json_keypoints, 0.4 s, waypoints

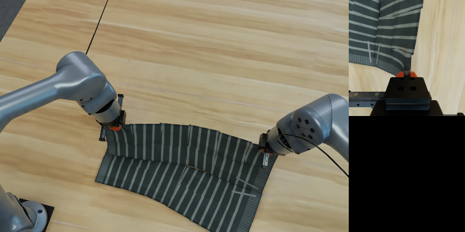R 301 -199 160, 15 1 -99, 99 -1 15, 12. L 293 212 136, 10 1 -100, 99 12 10, 12. Camera 28 -7 918, 38 8 -92, 20 -98 0
{"right": {"points": [282.0, -199.5, 278.2, 284.8, -198.7, 157.2, 316.2, -198.9, 162.1]}, "left": {"points": [281.0, 210.5, 255.3, 308.6, 213.6, 137.5, 277.2, 209.9, 134.3]}}

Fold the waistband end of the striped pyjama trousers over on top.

{"right": {"points": [309.5, -199.9, 270.3, 316.8, -199.1, 150.1, 336.6, -198.6, 152.9]}, "left": {"points": [303.0, 211.0, 250.3, 324.7, 213.2, 131.9, 304.9, 211.1, 129.9]}}
